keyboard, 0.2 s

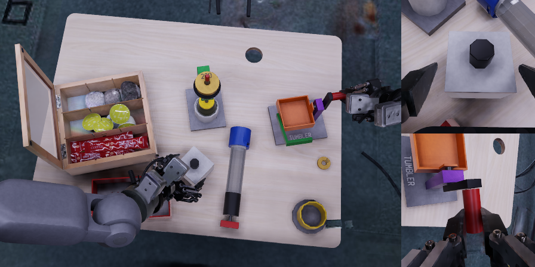R 337 996 392, -34 83 44, -13 -51 85, 19. L -23 1100 242, 48 71 52, 73 0 -68, 87. Camera 1165, 0 96 29, 100 0 0

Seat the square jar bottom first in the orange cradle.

R> x19 L> d2 f5 w2
